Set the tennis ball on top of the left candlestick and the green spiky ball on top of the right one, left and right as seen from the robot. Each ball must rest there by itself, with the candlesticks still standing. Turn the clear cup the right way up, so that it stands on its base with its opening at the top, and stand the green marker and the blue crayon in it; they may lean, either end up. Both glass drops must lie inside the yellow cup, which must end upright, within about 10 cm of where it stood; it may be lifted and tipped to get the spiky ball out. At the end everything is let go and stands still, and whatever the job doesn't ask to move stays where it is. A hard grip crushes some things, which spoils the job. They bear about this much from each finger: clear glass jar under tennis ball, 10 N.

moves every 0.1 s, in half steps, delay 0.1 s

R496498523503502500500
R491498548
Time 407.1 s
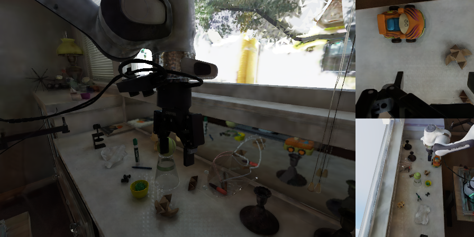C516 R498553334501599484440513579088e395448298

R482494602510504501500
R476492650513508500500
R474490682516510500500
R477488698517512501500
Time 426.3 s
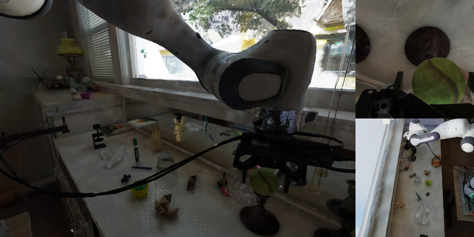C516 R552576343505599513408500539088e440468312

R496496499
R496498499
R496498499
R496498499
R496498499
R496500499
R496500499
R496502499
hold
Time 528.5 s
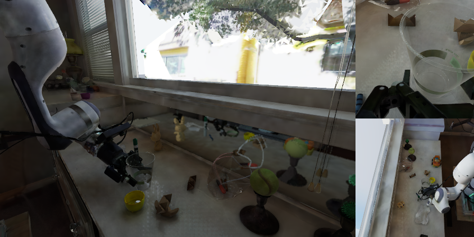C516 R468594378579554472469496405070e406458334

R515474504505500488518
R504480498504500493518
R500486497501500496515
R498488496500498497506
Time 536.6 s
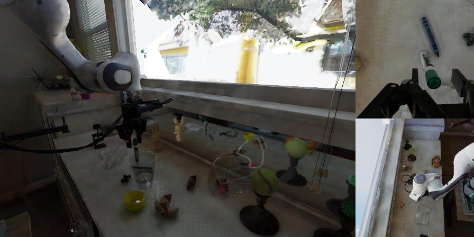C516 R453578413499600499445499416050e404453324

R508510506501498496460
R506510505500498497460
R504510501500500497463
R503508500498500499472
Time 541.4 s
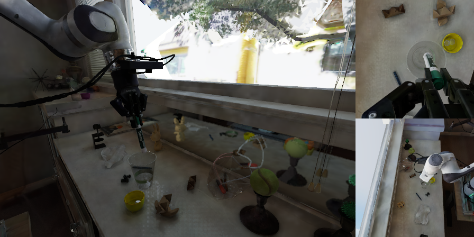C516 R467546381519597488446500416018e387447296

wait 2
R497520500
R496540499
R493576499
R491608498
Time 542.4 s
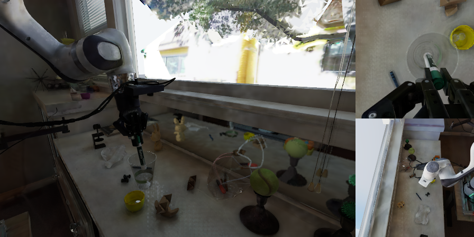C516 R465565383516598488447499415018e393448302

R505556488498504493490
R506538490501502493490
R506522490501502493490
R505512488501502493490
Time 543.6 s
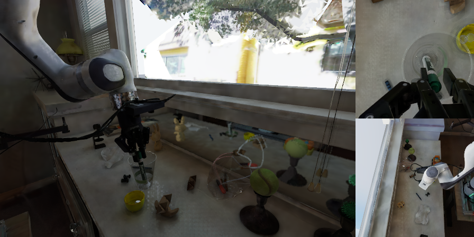C516 R466576381519597487446499416028e397448308

R496492499
R497494500
R497498500
hold
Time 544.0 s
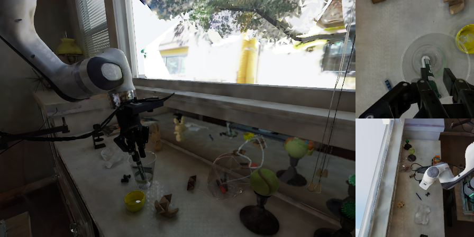C516 R466575381519597488446500416028e396448307

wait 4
R496478505
R492458506
R472424521498494493500
R453398537496490486500
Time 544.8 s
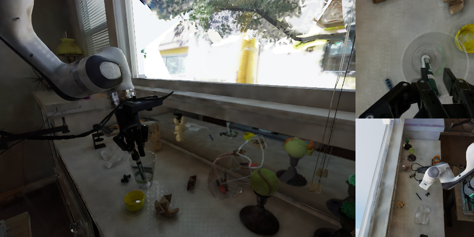C516 R465574381520597488446501416028e394448306

R424428572492476472500
R403472599488466461500
R426550605482460453500
R459612601479460451500
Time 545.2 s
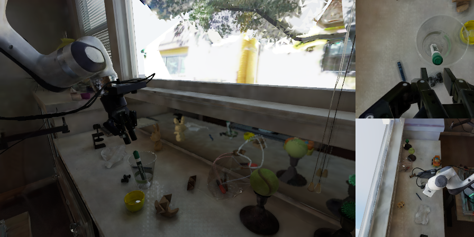C516 R454564394541591490461507408028e390448306

R501652582476464454500
R526668577475468461500
R528644569481476473500
R522612561486484480500
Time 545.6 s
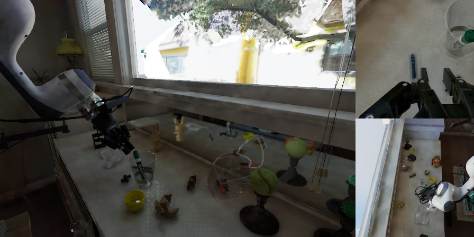C516 R453581401562578490479504402028e396451319

R515564547490494487500
R510530535495498490500
R509508526495500493500
R509500518497500495500
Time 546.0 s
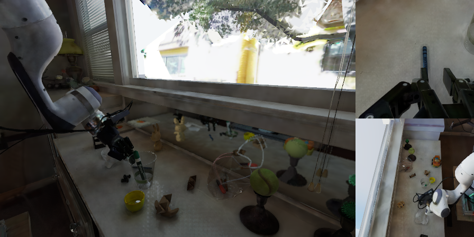C516 R455592405566574490485501401028e403456332

R507500514
R505504510
R504506508
R503508505
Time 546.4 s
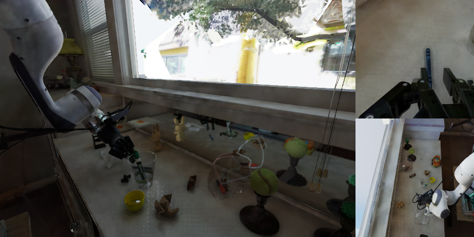C516 R455591407567573490485501401028e403457333

R505506504
R504504501
hold
hold
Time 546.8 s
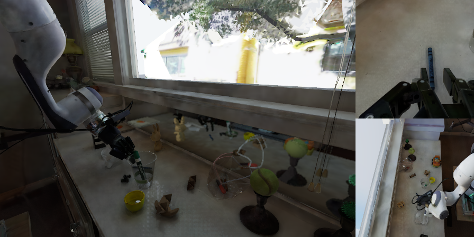C516 R455592408568573489484500401028e404458334

R500496497
R498496499
R498496499
R498496499
R500496497
R500496497
R500496497
R500496497
R500496497
R500496497
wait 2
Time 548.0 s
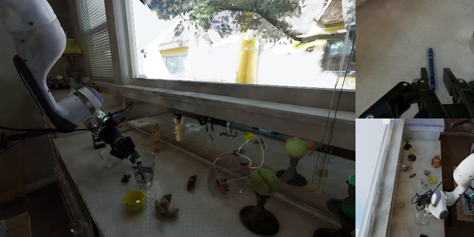C516 R456592408568573489484500401028e404458334

R498500496
R498502496
R498502496
hold
hold
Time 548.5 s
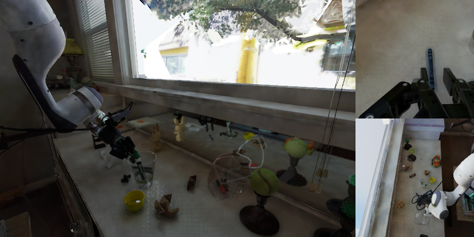C516 R456592407568573489484500401028e404458334

R500512500
R501524498
R500534500
R502544501
R500546506
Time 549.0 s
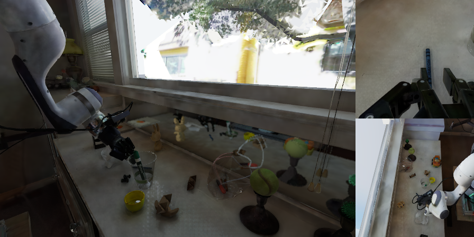C516 R456593406568572489485499401028e404458334

R498544509
R498536512503504503500
R498528514506504502500
R500522516506504502500
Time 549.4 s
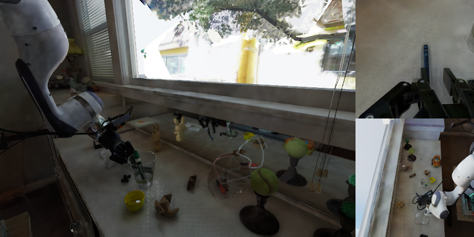C516 R456596405568572488485498401028e405459336

R500518518
R500518518
R500518518
R501518517
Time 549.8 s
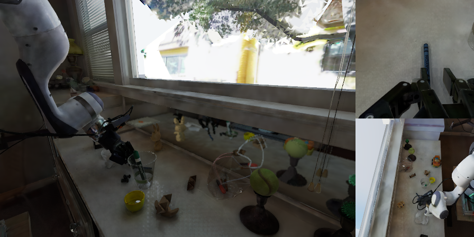C516 R455597405568573488484499401028e405459337

R502514513
R501510508
R500504503
hold
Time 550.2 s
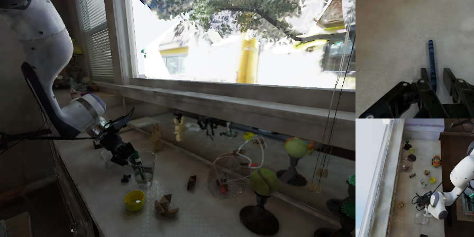C516 R456599407567573489483500401028e407461338

R498496499
R498494499
R500494497
R500494497
R500494497
R500494497
R500494497
R500494497
R500494497
R500496497
R500498494
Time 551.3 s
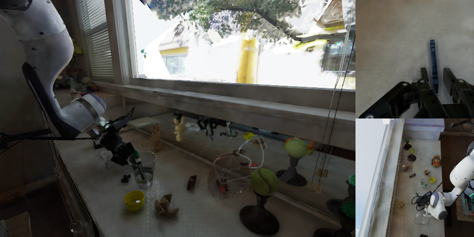C516 R456599408567573489483500401028e407461339

R500500494
R500500494
R500500494
R498500496498498499473
R498498496498498499473
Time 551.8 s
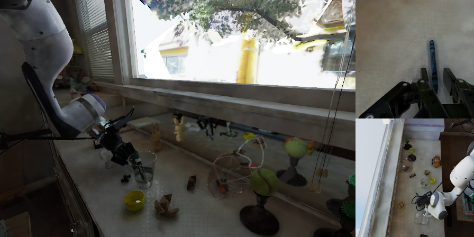C516 R456599407567573489483500401026e406461339

R498498499498498499476
R500498500500500500485
R502498501500500500494
R503498500500500500494
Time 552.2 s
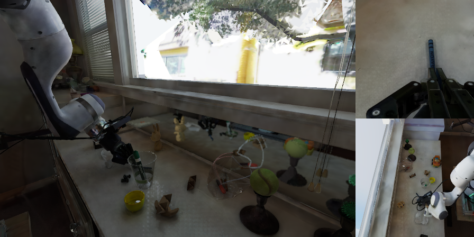C516 R455598407567573489484500401006e406460338

R503500500500500500494
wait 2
R497478503500502500494
R495456503503504500494
R502408507513518500494
R505368507521532500494
R518338497540558500494
R532326490555576497494
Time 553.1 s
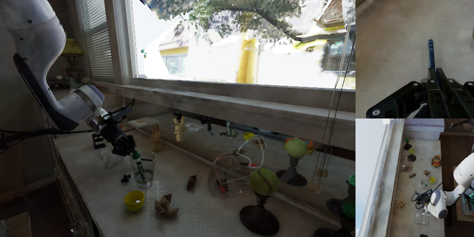C516 R457587409567573489475508404006e403456332

R542342472570600494494
R548366459579616491494
R544402445583628489494
R536428439585634486494
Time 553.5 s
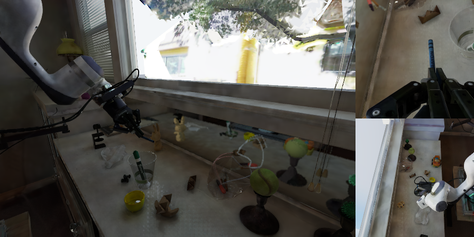C516 R464563405564575484437540433006e396450318

R525450437585638483494
R519462435584640482494
R510470435582640478494
R504476433579642475494
